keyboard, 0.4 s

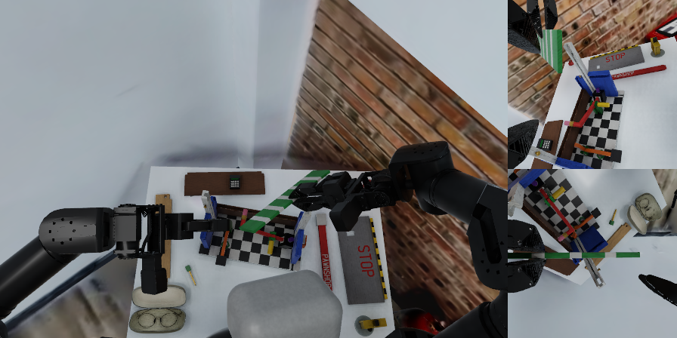R 117 895 321, -69 71 15, -44 -57 69, 8. L -69 884 251, 61 75 24, -79 59 17, 85. Camera 1248, 2 91 41, 100 -2 0

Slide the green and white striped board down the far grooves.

R> f21 w16 k6 e5 l1 x8 L> a40 f24 w5 k2 q6 j2
